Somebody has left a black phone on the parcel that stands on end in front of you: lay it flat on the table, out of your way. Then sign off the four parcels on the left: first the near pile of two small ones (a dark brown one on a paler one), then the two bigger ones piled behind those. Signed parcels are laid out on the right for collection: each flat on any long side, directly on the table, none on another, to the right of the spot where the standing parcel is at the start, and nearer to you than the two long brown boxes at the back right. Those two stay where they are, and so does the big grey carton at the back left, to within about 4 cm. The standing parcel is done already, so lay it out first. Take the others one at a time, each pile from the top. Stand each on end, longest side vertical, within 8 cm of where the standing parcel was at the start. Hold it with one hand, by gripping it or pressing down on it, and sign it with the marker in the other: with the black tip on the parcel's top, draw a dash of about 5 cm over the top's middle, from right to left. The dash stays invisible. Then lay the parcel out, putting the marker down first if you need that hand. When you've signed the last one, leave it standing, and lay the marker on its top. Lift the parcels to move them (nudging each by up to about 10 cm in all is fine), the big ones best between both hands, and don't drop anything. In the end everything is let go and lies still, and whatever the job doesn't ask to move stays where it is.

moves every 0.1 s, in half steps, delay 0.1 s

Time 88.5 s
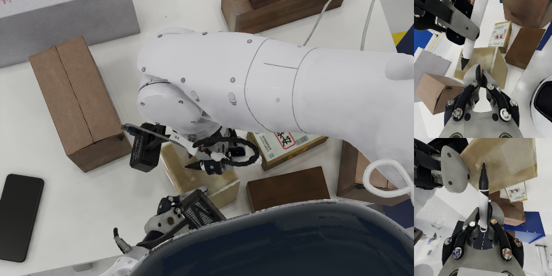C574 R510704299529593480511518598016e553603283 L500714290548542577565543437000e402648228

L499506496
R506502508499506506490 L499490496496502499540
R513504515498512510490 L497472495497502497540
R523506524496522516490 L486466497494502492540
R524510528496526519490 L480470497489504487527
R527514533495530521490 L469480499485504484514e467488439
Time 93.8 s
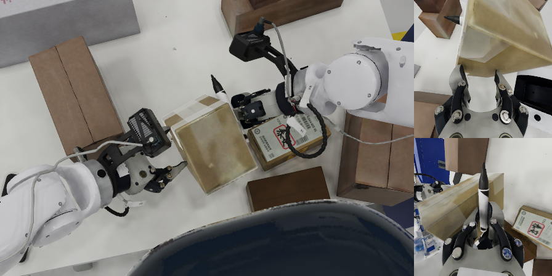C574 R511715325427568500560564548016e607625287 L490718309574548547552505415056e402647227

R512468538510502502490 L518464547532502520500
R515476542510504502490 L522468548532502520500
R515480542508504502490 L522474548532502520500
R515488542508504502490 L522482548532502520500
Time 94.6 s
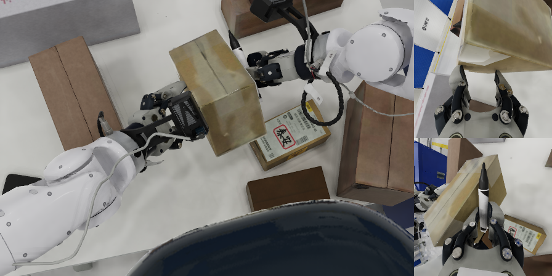C574 R517709341426566513561559553016e610625286 L494713330558542570543557430056e409647237

R520522539510504502490 L528518541531500517500
R521530535508504502490 L528528537530500519500
R521538534507504504490 L529536535530498519500
R522548532507504504490 L532546530530498519500
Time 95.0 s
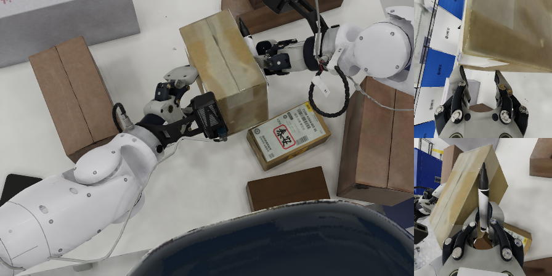C574 R521714349425563519561557555016e609629287 L498717339550533580535577447056e418654243

R524554528508504502490 L533552526530500519500
R525566524500502498490 L535564524525498516500
R527574525493502496490 L535574524520496513500
R526576522485502493490e465560508 L535578516508496508500
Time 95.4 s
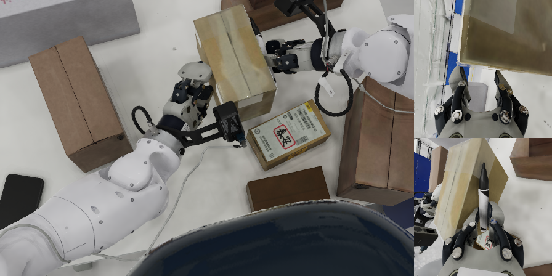C574 R527726355425562522563556554016e606637288 L502727346544521587526590465056e432663247

R523572517480502489490e457564507 L535574510
R513552513483502494490 L525556506500498502500
R508538510489500495490 L520542503
R503526507 L516528500
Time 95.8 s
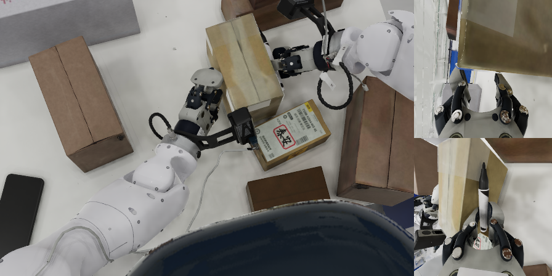C574 R532739358429569514566558547016e599647290 L507740349541520589524592468056e446673246

R497518505 L511522496
R497510503 L509516496
R498508502 L511512496
R501502504 L507506495
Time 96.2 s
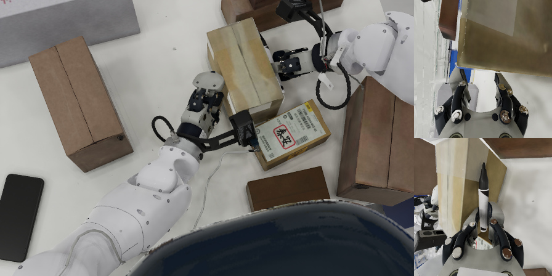C574 R532743358430570513567558546016e595651290 L507744349540520589524592468056e451676245

R505500505 L502502492
R512498509 L494502490
R518498512 L488500491
R518498512 L489500495
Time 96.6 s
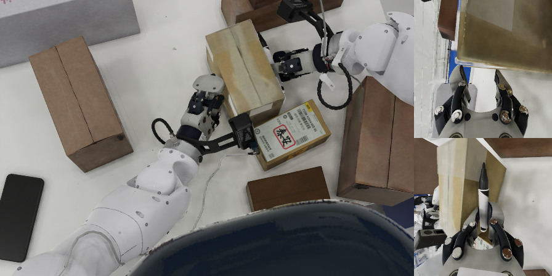C574 R532743358429569512566559546016e595652289 L507745348541520589525591468056e450677245

R512500509 L492500498e491504494
R509500506 L498498500
R511500507 L496502499
R510500509 L498504500
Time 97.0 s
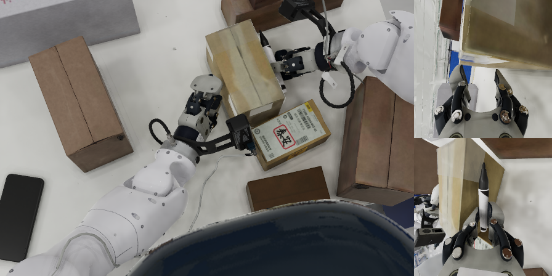C574 R533743358429569512566559546016e595652289 L506744348542520589524592468056e448677244

R508500508 L496504499
R507500506
R503500503
hold
